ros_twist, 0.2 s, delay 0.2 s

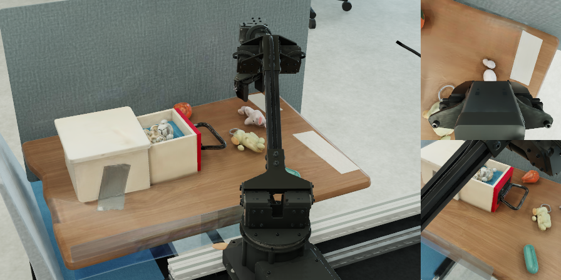R 477 -168 70, 16 -6 -99, 37 -92 11, 46. Camera -651 341 725, 79 -29 -53, -34 -94 1

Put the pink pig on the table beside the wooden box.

twist: {linear: {x: 0.010, y: -0.004, z: -0.065}, angular: {x: 0.00, y: 0.00, z: 0.00}}
gripper: {position: 0.045}
